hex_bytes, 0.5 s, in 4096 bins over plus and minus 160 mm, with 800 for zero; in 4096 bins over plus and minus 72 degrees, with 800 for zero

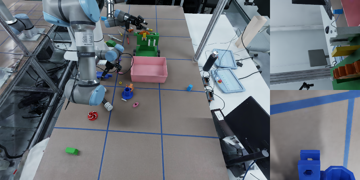R -286 960 822, -53 81 -26, -15 -39 -91, 76. L 101 723 1235, 88 15 -44, -11 99 13, 44. Camera 1012, 0 82 57, 100 0 0

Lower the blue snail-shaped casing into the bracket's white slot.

8018058037FC8008029AE8008008008008008007D3
